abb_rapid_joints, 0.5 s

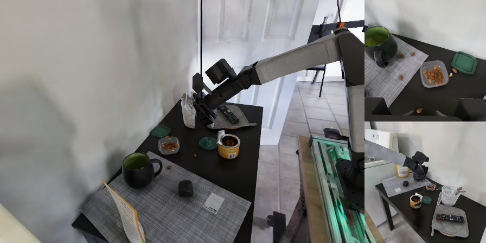R joints -4 112 85 -15 -17 -18, 516 1 149, 73 24 -64, 35 -94 5, 33. Camera 312 565 555, 36 -76 -55, -92 -40 -5
MoveAbsJ [-3.8,111.6,84.8,-14.8,-16.6,-17.8], vmax, fine, tool0;
g_MoveTo 32.9;

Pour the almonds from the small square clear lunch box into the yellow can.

MoveAbsJ [-4.5,124.0,93.5,-14.0,-22.2,-23.6], vmax, fine, tool0;
g_MoveTo 34.9;
